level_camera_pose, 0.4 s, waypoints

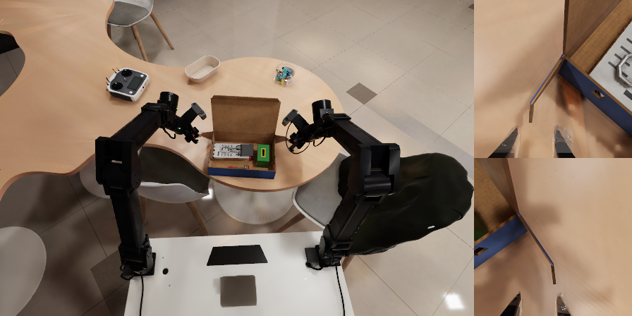R 224 790 578, -39 85 36, 69 1 72, 23. L -159 790 604, 45 84 31, 59 -2 -81, 23. Camera 875, 0 85 53, 100 -1 0
R556698394461585536569501572023 L460697401545584531559498419023

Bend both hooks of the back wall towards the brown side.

R556697396457582537566500575024 L461698402548582531555499416024
